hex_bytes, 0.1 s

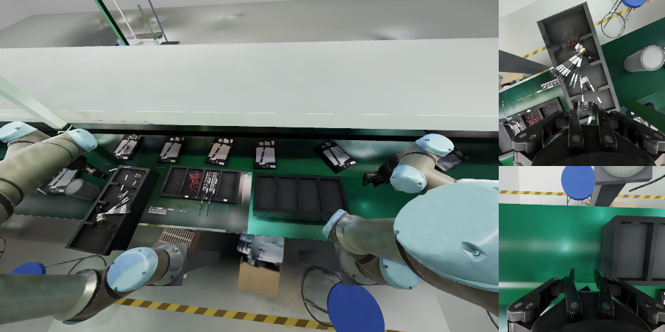R 546 707 282, 0 100 0, -100 0 7, 45. L -757 643 329, 1 100 0, -88 1 48, 33. Camera 916, -4 87 49, 100 5 0

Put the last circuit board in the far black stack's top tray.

8008008008008008007E98C78259688018017F9FF6
